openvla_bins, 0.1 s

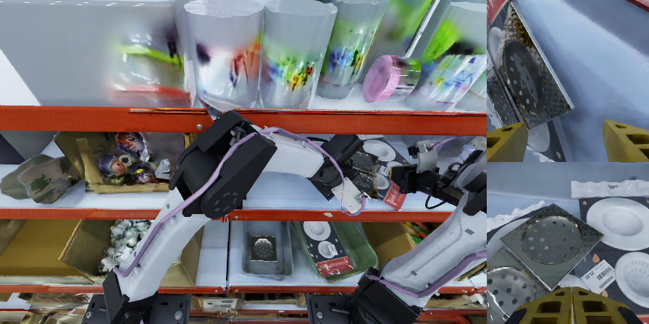R 438 23 657, -23 -28 93, 97 -15 19, 0. L 284 65 661, 58 30 76, -68 69 25, 53. Camera 874, 2 -70 -72

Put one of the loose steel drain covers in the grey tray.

128 128 128 128 128 128 0 128 128 128 128 128 128 143
